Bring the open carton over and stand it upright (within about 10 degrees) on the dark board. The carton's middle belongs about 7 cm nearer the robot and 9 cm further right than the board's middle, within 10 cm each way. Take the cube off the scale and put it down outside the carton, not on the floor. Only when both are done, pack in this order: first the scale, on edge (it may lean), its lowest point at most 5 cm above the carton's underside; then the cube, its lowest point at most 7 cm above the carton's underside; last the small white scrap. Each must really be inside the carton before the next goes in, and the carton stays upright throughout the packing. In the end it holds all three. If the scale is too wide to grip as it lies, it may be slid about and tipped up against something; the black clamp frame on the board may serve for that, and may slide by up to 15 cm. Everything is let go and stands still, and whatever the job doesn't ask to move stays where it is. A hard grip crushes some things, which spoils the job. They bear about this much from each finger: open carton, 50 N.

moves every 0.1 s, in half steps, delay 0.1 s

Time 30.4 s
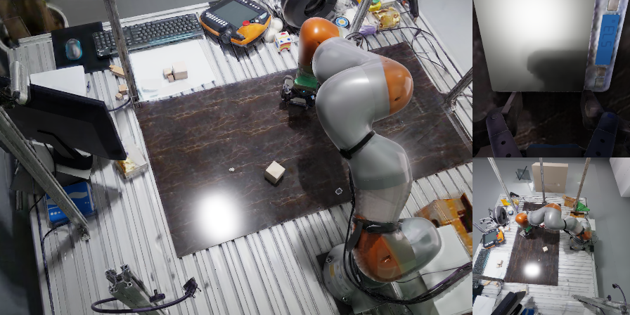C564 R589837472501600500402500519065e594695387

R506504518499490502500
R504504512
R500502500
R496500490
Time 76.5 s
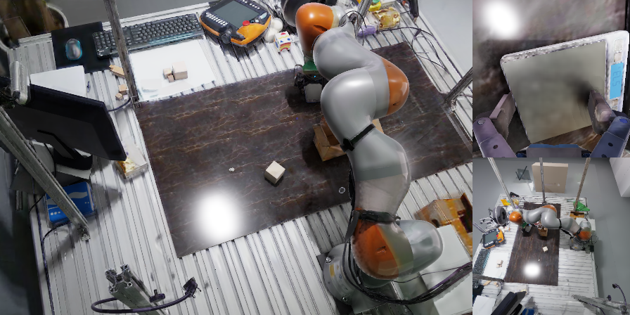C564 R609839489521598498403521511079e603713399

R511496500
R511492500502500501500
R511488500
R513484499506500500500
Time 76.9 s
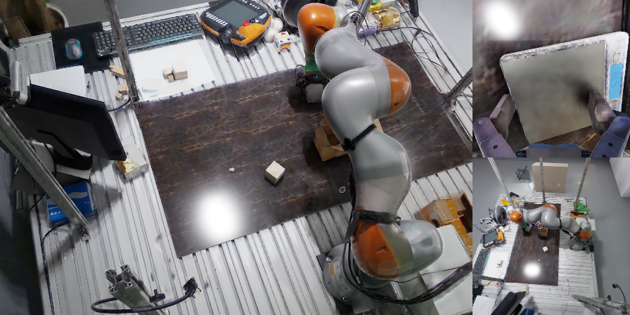C564 R610838489521598498403521511079e603711399

R512486498509498499500
R513484495513498499500
R510484496515498500500
R509482493515498500500
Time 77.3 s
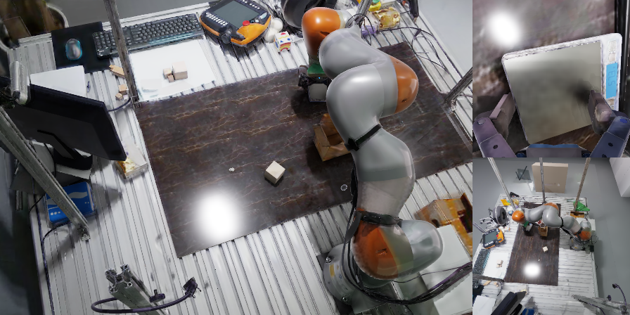C564 R612836489520598507402519511079e604702394

R512484496517498501500
R512486496517496501500
R513486495518496499500
R510486496520498500500
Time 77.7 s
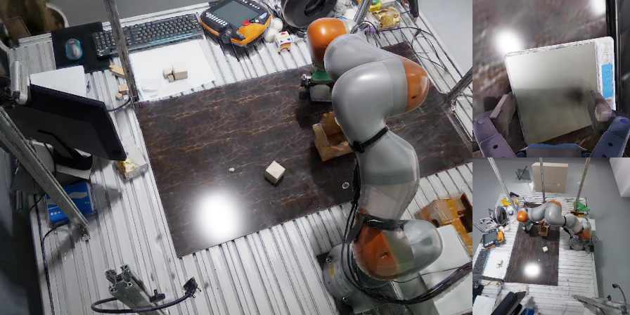C564 R614835489519596519402517511079e604694389

R509488495519496501500
R510490498517496501500
R512490496517498501500
R509490499515492500500
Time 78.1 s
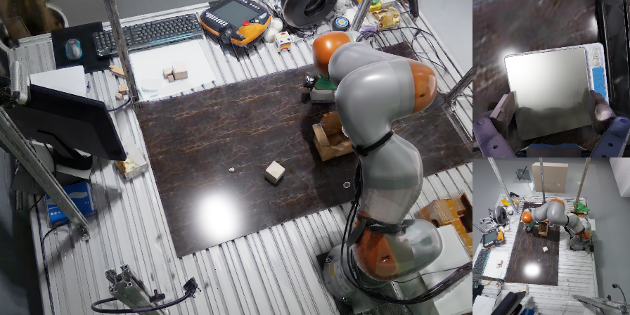C564 R615833490518593533402515510079e603686383

R511490500512488496500
R510490506509484493500
R510490508506480492500
R506488511502478490500
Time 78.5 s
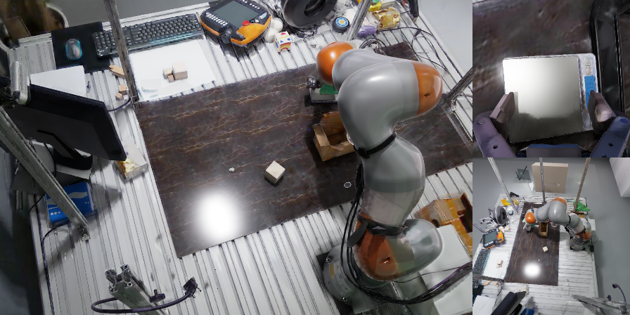C564 R617831491516589543402518500079e603683380

R508488512499478487500
R504488512496478483500
R500488511493478480500
R496490509492486482500
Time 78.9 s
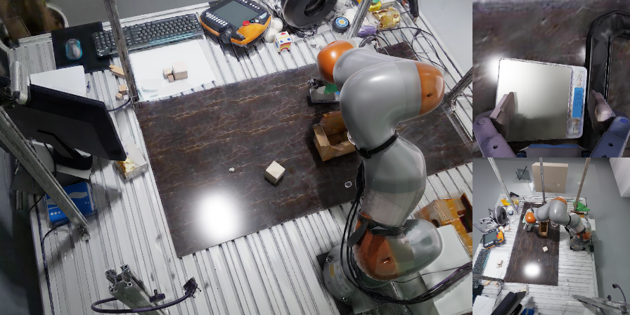C564 R619828493519588543405528485079e604683379

R500490506494494484500
R504490506492500484500
R504492506490502483500
R501492509488504482500
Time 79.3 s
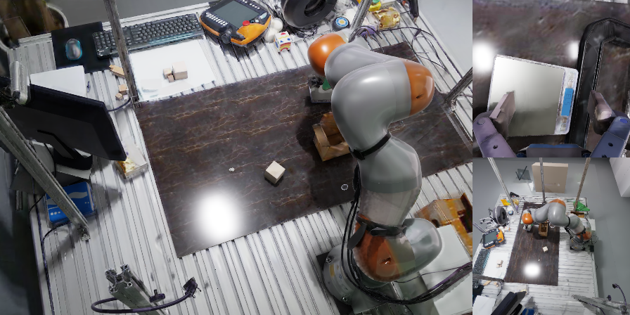C564 R620826494528588539410538480079e599685380

R502494505488504482500
R501494507489506480500
R503496503487506479500
R500496504486506481500
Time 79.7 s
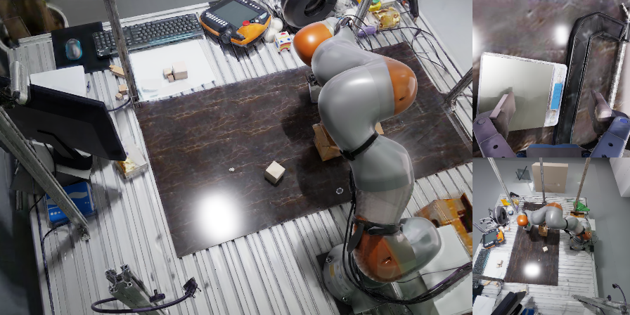C564 R622823494541586529414548480079e593692384

R503496503485508483500
R502496505487508484500
R502498505487508484500
R504498502489510485500
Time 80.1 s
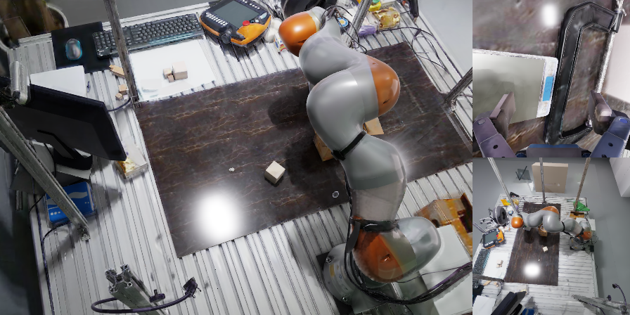C564 R623821494553583517419555480079e589702389

R506498500493512486500
R507498499498516488500
R508498497500518489500
R503500497502514494500
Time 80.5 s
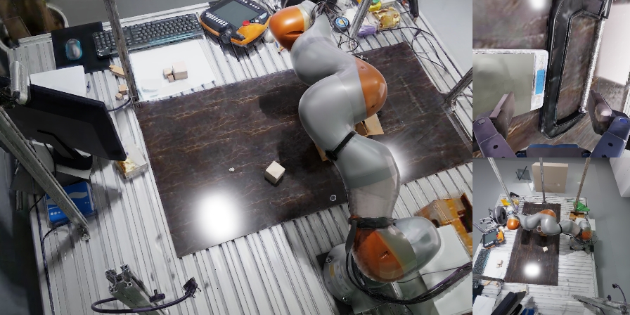C564 R625819493561579508423562486079e587712394

R503504499503508497500
R504500495503506499500
R502498494501506498500
R502498494501506498500
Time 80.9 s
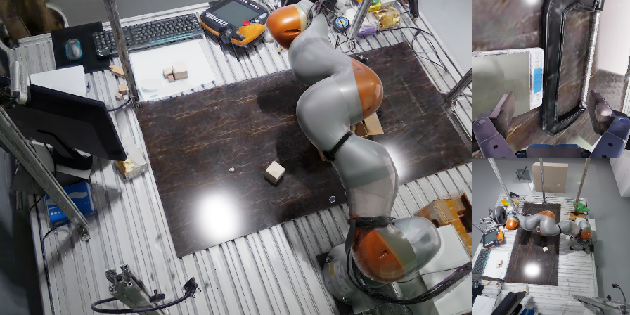C564 R626819493563577506423563491079e586716395

R503500499503506497500
R503500497503506499500
hold
hold
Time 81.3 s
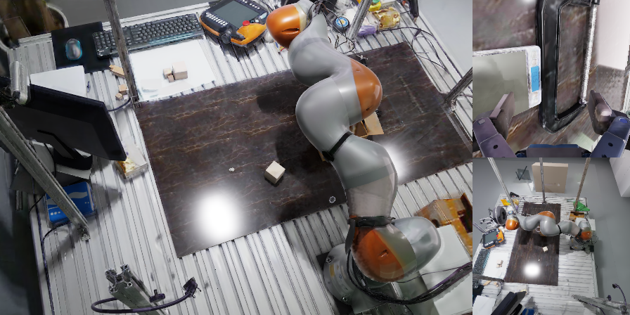C564 R626819492564577504423564495079e586716395

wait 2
R506502490501500509500
R513504479502500520500
R518496477502500520500
R518490477502500522500
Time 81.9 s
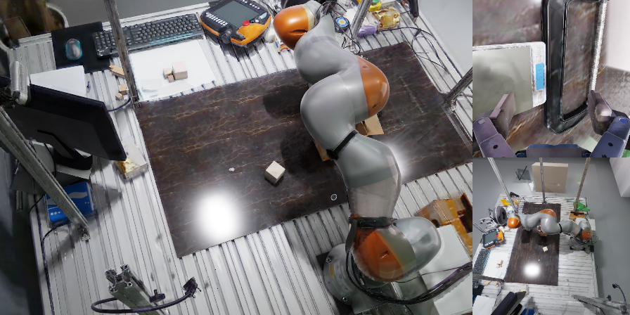C564 R628821490558582505418558495079e589710394

R514496476501500524500
R518494477502502522500
R517496479502502522500
R516500478501500524500
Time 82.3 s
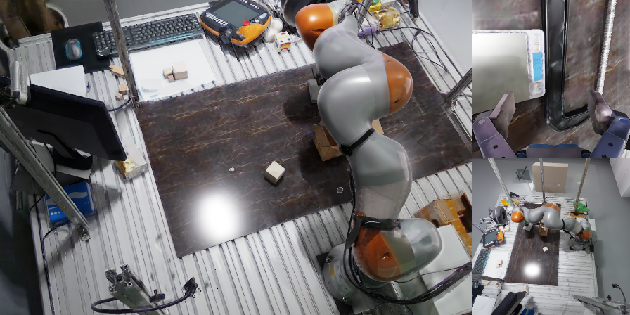C564 R630821485542590506410543495079e599697390

R517498479502500520500
R519500480503500519500
R514502478502500520500
R518504477500502520500
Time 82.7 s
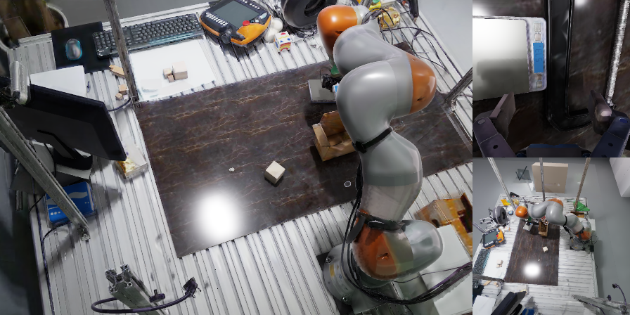C564 R632822482531595507405531495079e607690387

R516500483501502513500
R512502486502500512491
R508504486501498513491
R513504484501500513492
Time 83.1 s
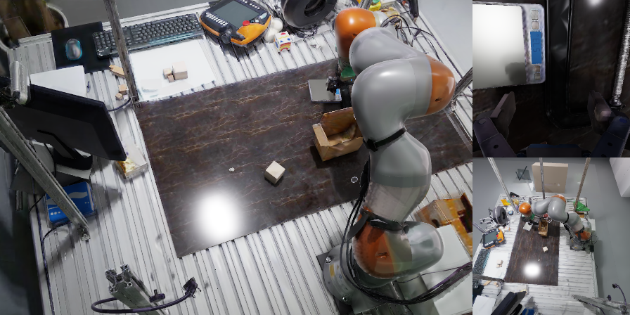C564 R635823478521598507402521495074e614686385

R514504486502502512500
R509504489501500509500
R508504490501500509500
R505502493501500507500
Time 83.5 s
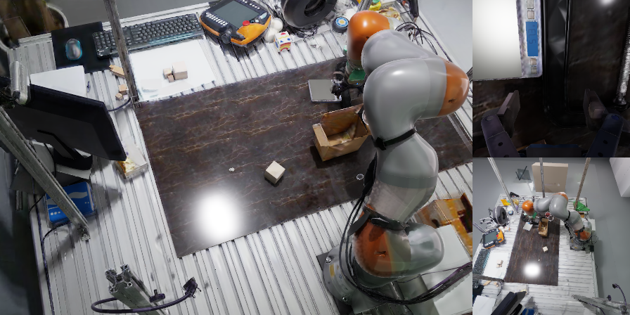C564 R637825476513599508401514496070e620684383

R508502492500500504494
R503502493500500506494
R502502494501500507495
R506502496
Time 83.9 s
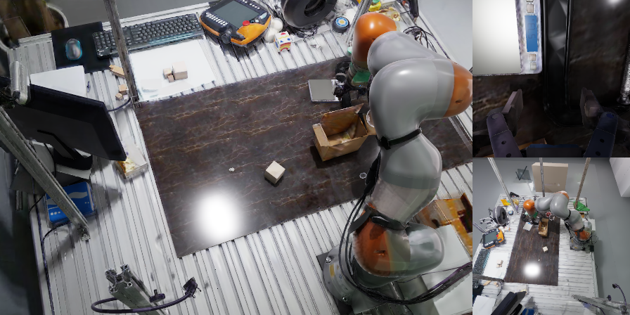C564 R638826474509599508400509496064e623683383

R504500495500500504500
R502500494
R504500495500500504500
R502502496
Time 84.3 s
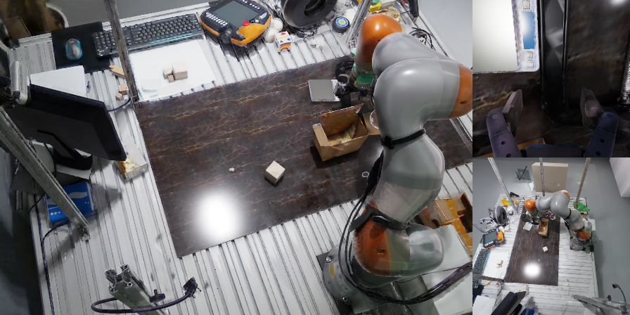C564 R639826473506599508400507496064e626683382

R503502497502500505500
R502500496
R504500495
R501500498500498504500
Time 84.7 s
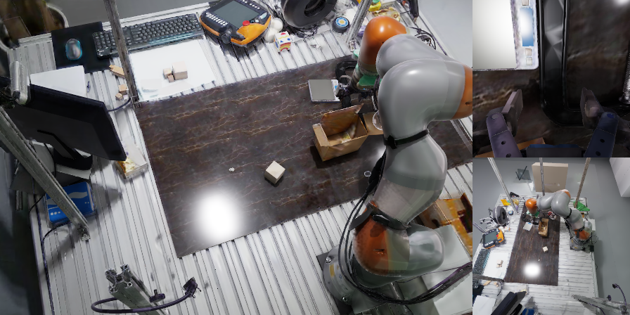C564 R639826472504600509400504496064e628682382

R499500497
R504500495
R502502496501500503500
R501500498500500504500
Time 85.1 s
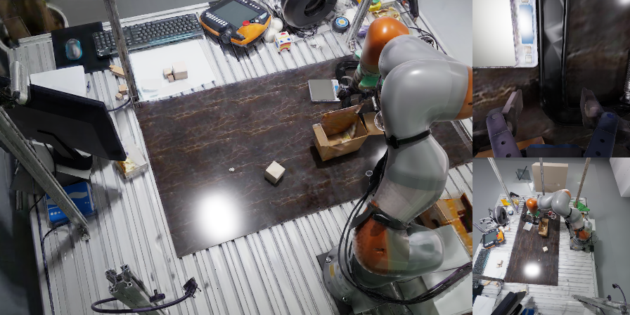C564 R639827472502600509400502496064e629682381

R503500497
hold
hold
hold
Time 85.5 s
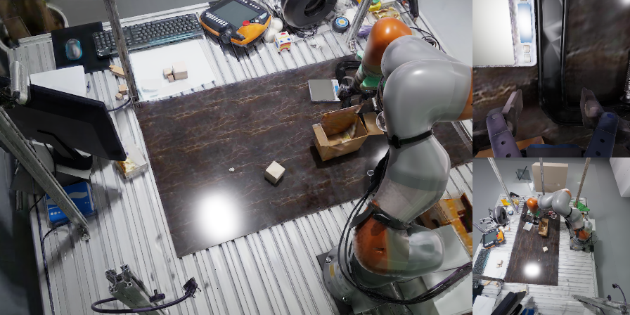C564 R640827471500600509400501496064e631682381

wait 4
R500508500
R499514502
R500520500
R500520500
R500518500
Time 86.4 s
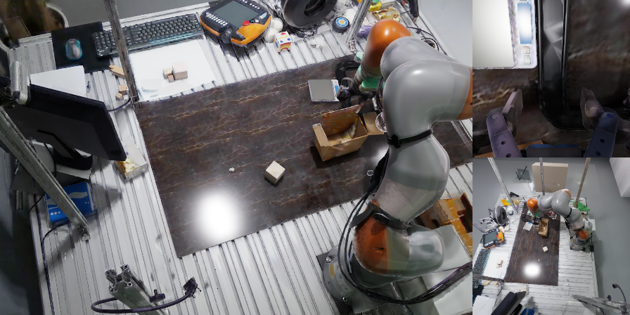C564 R640829472500600509400501496064e631683382

R500516500
R499514502
R500512500
R499510502499500502494
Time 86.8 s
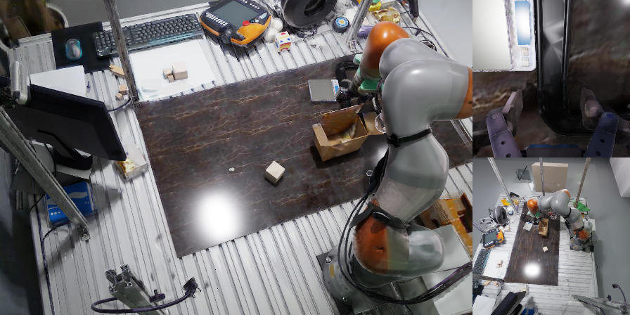C564 R640832472500600509400501496064e631684383

R500510500499500502494
R502510501500500500494
R500510500
R499510497
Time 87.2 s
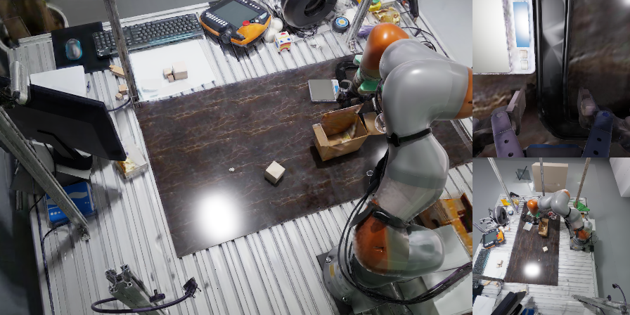C564 R640833472500600509400500496058e631685384

R499510497
R498508499
R500508500
R500508500
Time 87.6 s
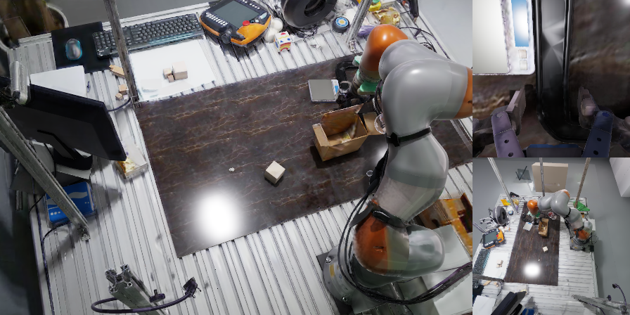C564 R640835472500600509400500496058e632685384

R499508502
R500506500
R500506500
R500506500
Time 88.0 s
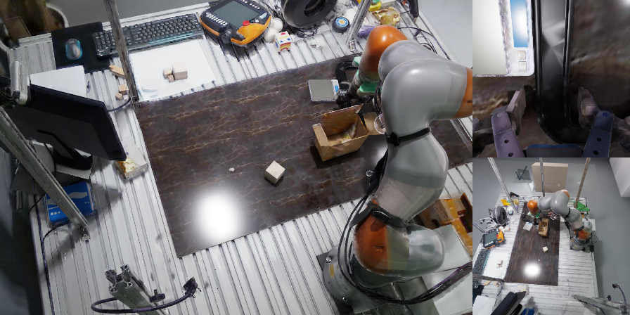C564 R640835472500600509400500496058e632686385

R498508499
R498508499
R498508499
R498506499
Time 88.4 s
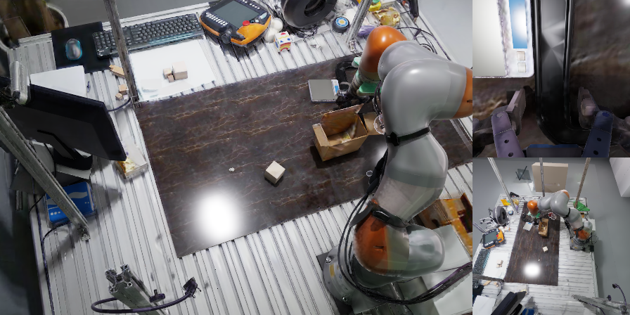C564 R640836472500600509400500496058e632686385

R498504499500500500460
R498502499500500500460
R498502499500500500460
R498502499500500500460
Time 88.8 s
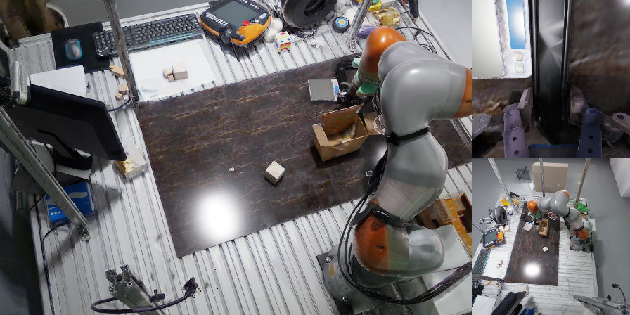C564 R640837472500600509400500496041e632686385

R498502499500500500460
R498502499500500500460
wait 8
R494500500
R489500500500496500490
R479500498500492500490
R470500498500490500490
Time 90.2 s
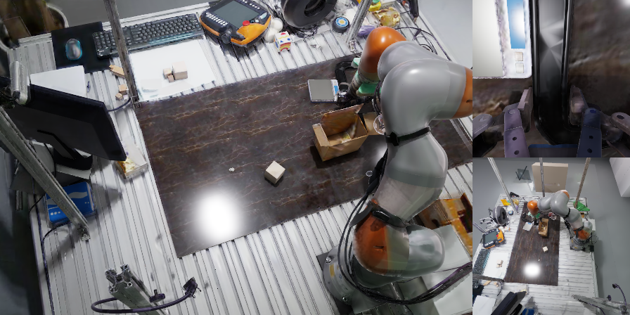C564 R639837472500600509400500495041e631686385

R500500500500500500490
R500500500
R506500500
R504500500
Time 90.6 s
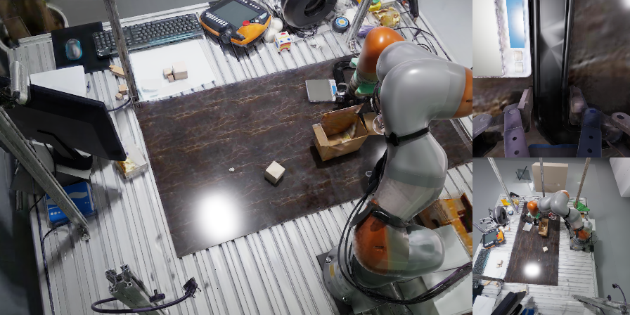C564 R638837472500600509400500493041e631686385

R504500500
R504498500
R504496500
R504496500500500500490
R503494499
R498494499500498500490
R493496501500496500490
R488496502
R484496502500494500490
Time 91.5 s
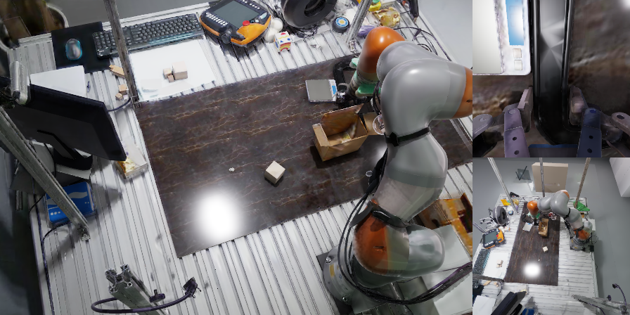C564 R638837472500600509400500493041e631686385

R478496502500492500490
R475496503500490500490
R473496502500490500490
R473496502500492500490
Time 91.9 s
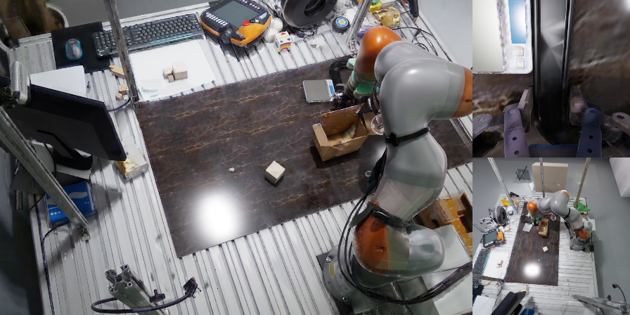C564 R635837472499600508401500488041e630686385

R473496502502492501490
R473496502502492501490
R476496501500492500490
R476496501500492500490
